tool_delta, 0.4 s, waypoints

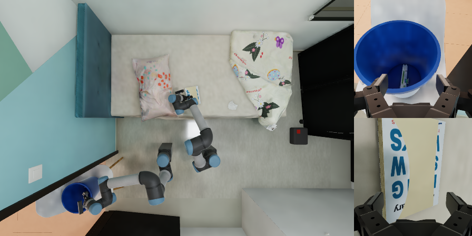R 115 1689 215, 59 80 11, 79 -60 16, 85. L -782 1347 -669, -70 71 -9, -12 0 99, 68. Camera 1774, 0 100 0, 100 0 0

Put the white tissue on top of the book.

R446610586519509473501 L500500500500500500499
